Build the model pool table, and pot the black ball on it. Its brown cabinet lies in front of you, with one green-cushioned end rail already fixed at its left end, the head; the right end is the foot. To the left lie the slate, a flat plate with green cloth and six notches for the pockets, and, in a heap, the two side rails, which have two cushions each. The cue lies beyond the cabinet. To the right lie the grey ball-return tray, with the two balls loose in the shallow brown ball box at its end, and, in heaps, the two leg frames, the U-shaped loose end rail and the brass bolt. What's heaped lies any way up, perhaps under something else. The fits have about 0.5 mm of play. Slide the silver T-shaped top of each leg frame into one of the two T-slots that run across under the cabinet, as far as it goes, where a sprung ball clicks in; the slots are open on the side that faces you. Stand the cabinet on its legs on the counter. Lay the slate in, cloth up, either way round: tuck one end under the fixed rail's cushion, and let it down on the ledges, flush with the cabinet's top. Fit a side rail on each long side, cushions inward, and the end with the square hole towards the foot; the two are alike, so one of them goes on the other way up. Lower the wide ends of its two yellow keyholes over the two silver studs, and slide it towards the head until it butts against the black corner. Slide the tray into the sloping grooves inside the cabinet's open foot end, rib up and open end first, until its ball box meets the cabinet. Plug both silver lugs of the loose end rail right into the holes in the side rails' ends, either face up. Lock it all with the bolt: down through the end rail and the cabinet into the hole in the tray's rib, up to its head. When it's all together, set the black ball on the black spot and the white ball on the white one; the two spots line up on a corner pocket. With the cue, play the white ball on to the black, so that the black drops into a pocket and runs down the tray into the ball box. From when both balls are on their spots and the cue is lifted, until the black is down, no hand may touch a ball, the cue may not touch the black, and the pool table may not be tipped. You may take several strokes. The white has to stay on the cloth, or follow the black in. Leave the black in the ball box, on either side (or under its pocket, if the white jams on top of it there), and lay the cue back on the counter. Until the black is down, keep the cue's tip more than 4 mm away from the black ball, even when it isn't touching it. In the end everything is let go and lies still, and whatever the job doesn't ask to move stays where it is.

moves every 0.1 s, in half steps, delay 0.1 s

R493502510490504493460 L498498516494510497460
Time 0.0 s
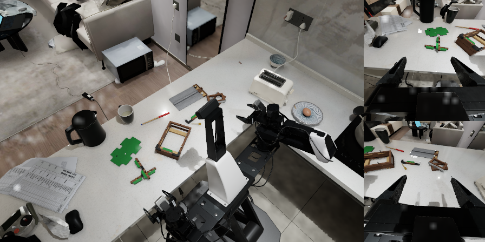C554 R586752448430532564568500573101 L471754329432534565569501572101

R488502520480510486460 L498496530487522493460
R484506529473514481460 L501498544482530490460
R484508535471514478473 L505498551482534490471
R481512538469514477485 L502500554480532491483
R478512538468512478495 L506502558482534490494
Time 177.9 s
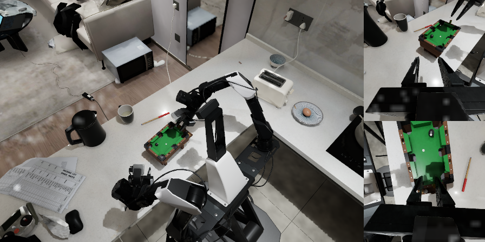C554 R501749419453584473445496583027 L461743361504542591600500495042

R552508536510480485500
R549522533510482482500
R538530525510486485500
R528532515507488487500
R520524509504492490500
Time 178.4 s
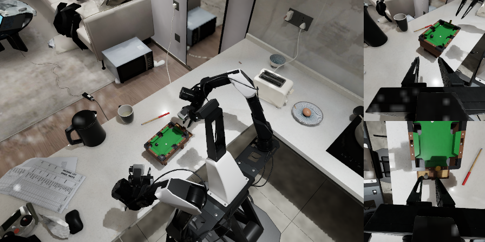C554 R510754425467591474432496573027 L461743361504542591600500495042

R515524507503494492500
R513522504503494492500
R514522503503496492500
R511520503502496493500
R508516503503496494500
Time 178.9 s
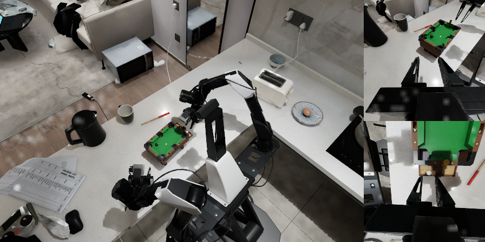C554 R513759426473593475428499570027 L461743361504542591600500495042

R508516503503496494500
R510516502503496494500
R510514502
R507508502
R504504501
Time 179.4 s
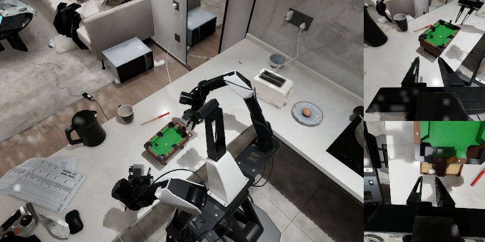C554 R515762426477594475427500568027 L461743361504542591600500495042

hold
hold
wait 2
R487510501
R477520500
R479522498
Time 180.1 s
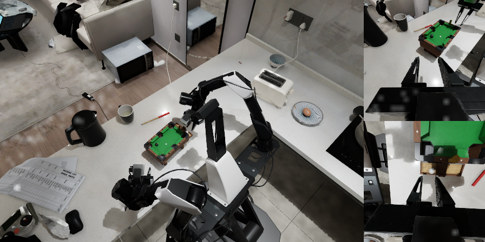C554 R513763426477594475427500568027 L461743361504542591600500495042

R486522494
R490518493
R490516490
R497512491
R502510490
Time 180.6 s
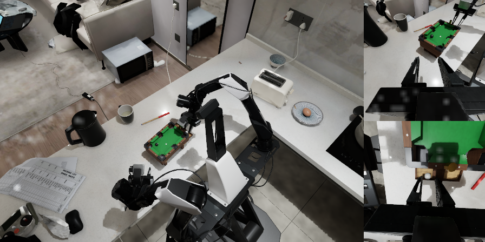C554 R511767426477594476427499568027 L461743361504542591600500495042

R503508489
R504510487
R504514490
R503510494
R503504497499500499480
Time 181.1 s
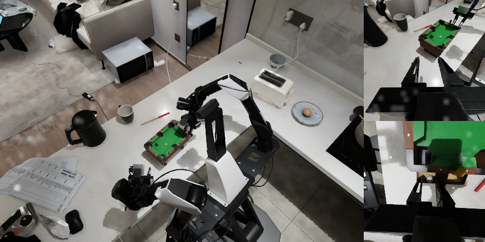C554 R511770424477594476427500568027 L461743361504542591600500495042

R500500497499500499480
R500500497500500500489
R501500499500500500493
R500498497500500500493
R500500497500500500493
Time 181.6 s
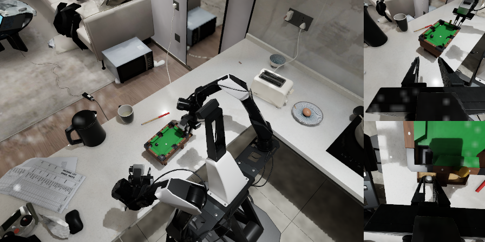C554 R511770424477594476427500568016 L461743361504542591600500495042

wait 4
R500474500
R499450501
R496426501
R496418501
R485422490497504506490
